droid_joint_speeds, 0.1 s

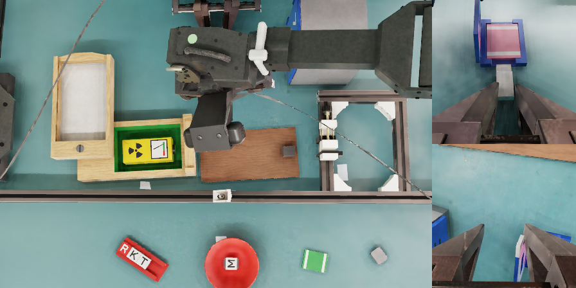R joints -7 43 -26 -3 96 -98, 66 -17 46, 1 -41 -91, -2 91 -41, 35. L joints 37 59 -28 -46 99 135, 156 23 13, -85 -4 -53, -4 100 -1, 13. Camera -162 14 804, 18 1 -98, 1 -100 -1

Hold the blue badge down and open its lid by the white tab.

[-0.02, -0.10, 0.20, -0.01, -0.10, -0.01, 0.49, 0.00, 0.01, 0.00, 0.00, 0.00, 0.00, 1.00]
